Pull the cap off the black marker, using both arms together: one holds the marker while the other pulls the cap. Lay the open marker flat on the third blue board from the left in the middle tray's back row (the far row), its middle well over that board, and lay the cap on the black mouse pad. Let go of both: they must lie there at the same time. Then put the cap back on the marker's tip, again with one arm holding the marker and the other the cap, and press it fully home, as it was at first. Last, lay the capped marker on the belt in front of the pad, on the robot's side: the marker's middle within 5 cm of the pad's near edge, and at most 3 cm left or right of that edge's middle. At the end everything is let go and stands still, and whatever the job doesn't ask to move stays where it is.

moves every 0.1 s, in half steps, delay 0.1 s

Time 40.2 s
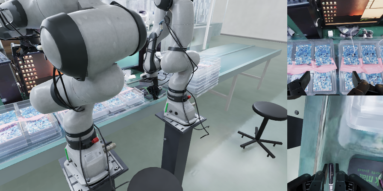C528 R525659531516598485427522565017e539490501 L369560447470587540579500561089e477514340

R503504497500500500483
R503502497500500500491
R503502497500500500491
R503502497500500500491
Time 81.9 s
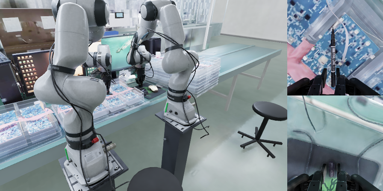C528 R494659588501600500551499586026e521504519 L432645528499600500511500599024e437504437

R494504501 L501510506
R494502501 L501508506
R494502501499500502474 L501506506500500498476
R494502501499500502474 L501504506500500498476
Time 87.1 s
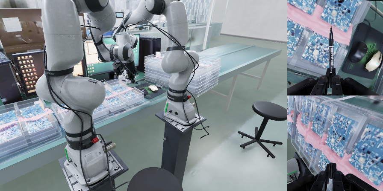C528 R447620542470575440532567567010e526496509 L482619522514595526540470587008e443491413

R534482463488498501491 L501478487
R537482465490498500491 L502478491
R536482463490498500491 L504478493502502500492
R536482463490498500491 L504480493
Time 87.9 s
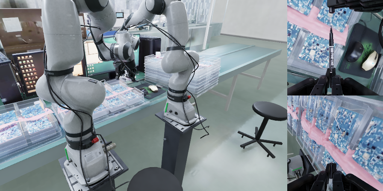C528 R450621539468570436529571564010e527496509 L483617524515595528540468586008e443491413

R522478472 L500490482
R523478474 L500490482
R521480477 L500490482
R515482484 L500490482
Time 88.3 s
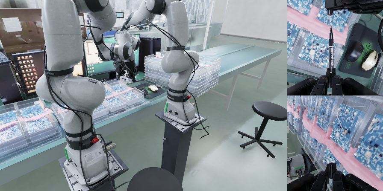C528 R452619537469569434529573562010e528495508 L483616524515595528540468586008e443491413

R510488489 L496492482
R503496493 L492494485
L491498490
R498506500 L494500493
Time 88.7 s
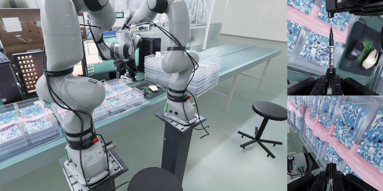C528 R453617535469569434529573563010e530494506 L483615522515595527540469586008e443490412

R499506504 L497502497
R499506506
R499506506
R497506505 L501502504
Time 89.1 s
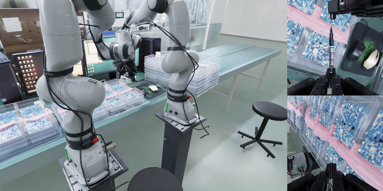C528 R453617535469569434529573563010e529494506 L482615521515595527540469586008e443490410

R497506505 L501500504
R497506505 L501500504
R497506505 L501500504
R497504505 L501500504
R497504505 L501500504
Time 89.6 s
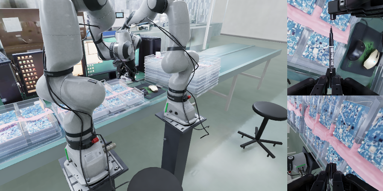C528 R453618535469569434529573562010e529494506 L482615521515595527540469586008e443490410

R497502505 L501500504
R497502505 L501500504
R499500504 L501500504
R499502502 L501500504
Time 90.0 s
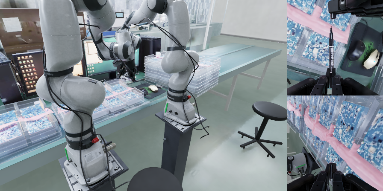C528 R453618535469569434529573562010e529494506 L482615521515595527540469586008e443490411

L501500504
L501500504
L501500504
L501500504
L501502504
L501502504
L501502504
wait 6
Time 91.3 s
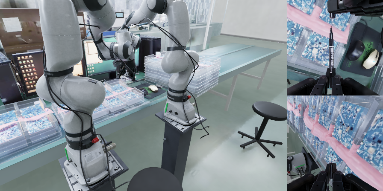C528 R453618536470569435529572563010e529494507 L483615521515595527540469586008e443490411

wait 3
R500496498
R499492496
R501492494
R504492493
R509492494
R511492493
R514492491
R516492490
R518492490
R520492487
R522492487
R522490489
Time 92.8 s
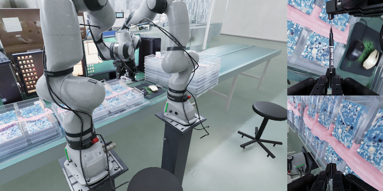C528 R453618535470569434530572563010e529494506 L483615522515595527540469586008e443490411

R524490488
R524488488
R524490488
R522490491
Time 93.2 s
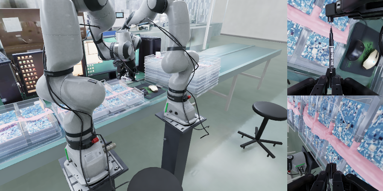C528 R454618534470569434530572562010e529494506 L483615522515595527540469586008e443490411

R522490491
R522490491
R521490491
R519490492
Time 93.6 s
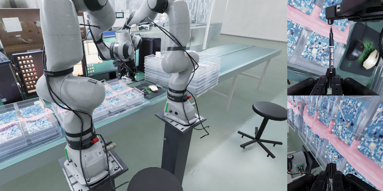C528 R455618534470569434530572562010e530493505 L483615522515595527540469586008e443490411

R517490492
R515490494
R513492495
R511494495
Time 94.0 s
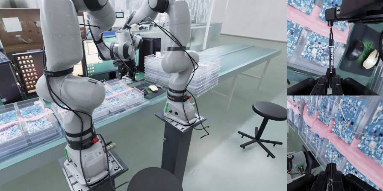C528 R456618533470570435531572563010e531493504 L483615522515595527541469586008e443490411

R511494493 L497502497
R507496494 L495502497
R505496495 L493502497
R503496495 L491502498
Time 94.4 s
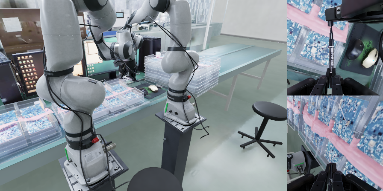C528 R457617533470570435530571563010e532492503 L484615522515595527541469586008e443490411

R503498495 L489502498
R503498495 L489502498
R503498495 L489502498
R501498496 L489502498
R501498496 L489502498
R501498496 L489502498
R501498496 L489502498
R501498496 L489502498
R501498496 L489502498
R497498497 L489502498
R494498499 L489502498
R490498502 L489502498
R486498503 L489502498
R483498506 L489502498
R481498507 L491502498
R479498507 L491502498
R479498507 L491502498
R479498507 L491502498
R479498507 L491502498
R479498507 L491502498
R481500508 L493502497
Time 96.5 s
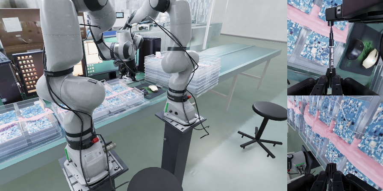C528 R456617533469570435529572563010e532492504 L483615522515595528541469586008e443490411

R485502508 L495502497
R489504505 L501502496
R492506508 L511498495
R494506510 L515498494
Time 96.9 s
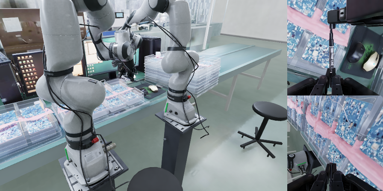C528 R455616533470568434528573562010e531493504 L481616522515595527539469587008e442490411

R494506510 L518496496
R494506510 L516496496
R496504509 L516496496
R497504507 L514496497
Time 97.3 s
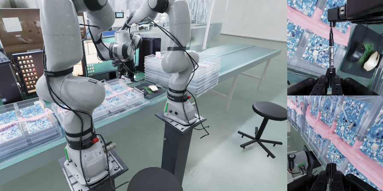C528 R454616534470568433529573562010e530493505 L481616522515595527540469586008e442490411

R499504504 L508496500
R500504500 L502496501
R501504498 L500496502
R501502496 L499496502
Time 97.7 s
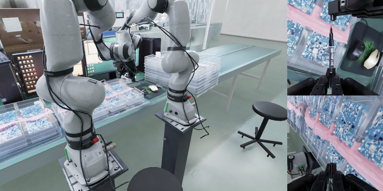C528 R454617535469569434529572562010e530493505 L483616521515595527541469586008e443490411

R503502495 L499496502
R503502495 L499496502
R503502495 L499496502
R503502495
R503502495
R501500496
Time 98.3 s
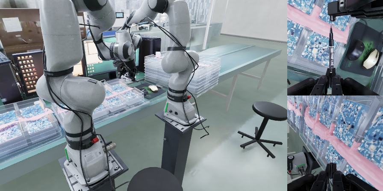C528 R454617535469569434530572562010e530493505 L483615521515595527541469586008e443490411

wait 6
R499492496
R499488494
R501488494
R503490493
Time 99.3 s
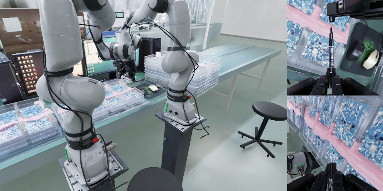C528 R454617534470569435529572563010e530493505 L483615521515595527540469586008e443490411

R503492495
R505494495
R505494497
R505496497
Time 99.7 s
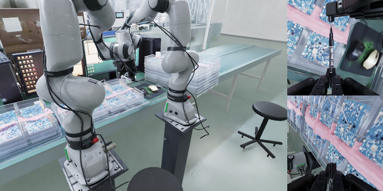C528 R454616534470569435529572563010e531493504 L483615521515595527540469586008e443490411

R505496497
R505496497
R507496496
R508496498
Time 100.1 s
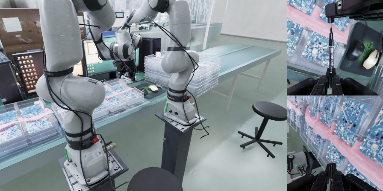C528 R454616533470569435529572563010e531493504 L483615521515595527540469586008e443490411

R510496498
R512496497
R512498497
R514498499
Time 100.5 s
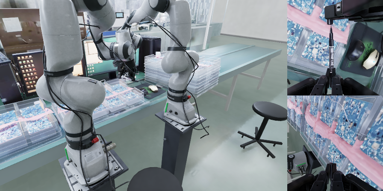C528 R455616532470569434529572563010e531492503 L483615521515595527540469586008e443490411

R514498499
R515498501
R514498499
R514498499
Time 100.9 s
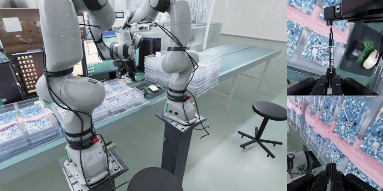C528 R455616532470569435530572563010e532492503 L483615521515595527540469586008e443490411

R512498499
R512498499
R512498499
R512498499
R512498499
R510498500 L496502501
R506498501
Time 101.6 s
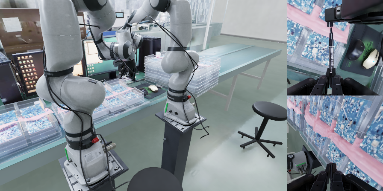C528 R457616532469570435531572562010e532492502 L483615522515595527540469586008e443490411

R499496502
R494496501
R494496501 L504502499
R494498501 L504502499
R494498501 L504502499
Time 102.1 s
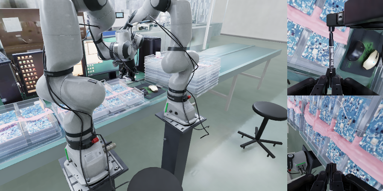C528 R458616532469570435530572563010e533491502 L482615522515595527540469586008e443490411

R494498501 L504502499
R494498501 L504502499
R496498501
R496500501
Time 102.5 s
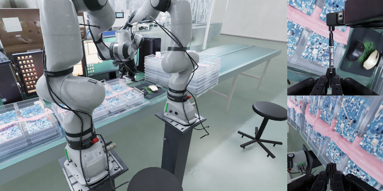C528 R458616532469569435530572563010e533491502 L482615522515595527540469586008e443490411

R496500501
R501500498
R507500496500498502491
R511500493501498504491
R515500492501498506491
R519500492
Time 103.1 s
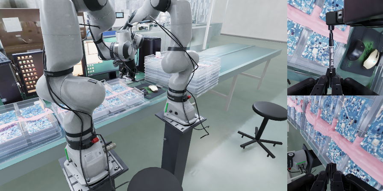C528 R458615532470569435527572564010e533491502 L483615521515595527541469586008e443490411

R522502491
R526502488
R528500487
R527498485
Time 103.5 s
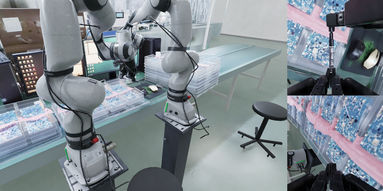C528 R459616531469569434526573564010e533491502 L483616521515595527541469586008e443490411

R527498485
R526498488
R522498489
R521498491
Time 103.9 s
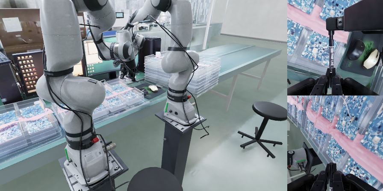C528 R460616531469569434526573564010e534491501 L483616521515595527541469586008e443490411

R518498490
R518500490 L496500501
R514500491 L492500502
R510500491 L488500503
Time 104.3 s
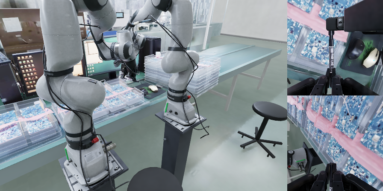C528 R462615530469569435526572564010e535490500 L485615521515595527541469586008e443490411

R506500492 L485500506
R504502493 L483500506
R504502493 L482500504
R503502493 L482500504
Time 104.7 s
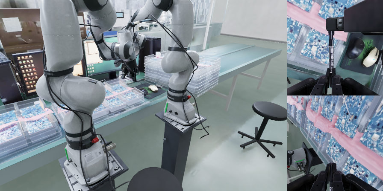C528 R462615530468569435526572564010e536490500 L485615521515595527541469586008e443490411

R503502493 L482500504
R503502493 L482500504
R503502493 L482500504
R503502493 L482500504
R501502496 L482500504
R501502496 L484500504
R501502496 L484500504
R501502496 L484500504
R501502496 L484500504
R501502496 L484500504
R501502496 L484500504
R501502496 L484500504
R501502496 L484500504
R501502496 L484500504
R503502495 L484500504
R507504494 L484500504
R508504492 L484500504
R512504491 L484500504
R514504491 L484500504
R514504491 L484500504
R514504491 L482500504
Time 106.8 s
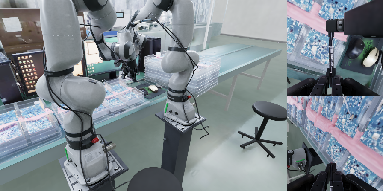C528 R463615530468569435527572564010e536490499 L485615521515595527541469586008e443490411

R512504491 L482500504
R512504491 L481500507
R512504491 L481500507
R510504491 L481500507
R510504491 L481500507
R510504491 L481500507
R510504491 L481500507
R510504491 L481500507
R510504491 L481500507
R510506491 L481500507
R510506491 L481500507
R510506491 L481500507
R510506491 L481500507
R510508491 L481500507
R511508493 L481500507
R511510493 L481500507
R511512493 L481500507
R511512493 L481500507
R511512493 L481500507
R511514495 L481500507
R511514495 L481500507
R511514495 L481500507
R511514495 L481500507
R511514495 L481500507
R511514495 L481500507
R511514495 L481500507
R511514495 L481500507
R511514495 L481500507
R511514495 L481500507
R511514495 L481500507
R511514495 L481500507
R511514495 L481500507
R511514495 L481500507
R513516495 L481500507
R514518497 L481500507
R516520496 L481500507
R516522498 L481500507
R515522494 L481500507
R512522491 L479500507
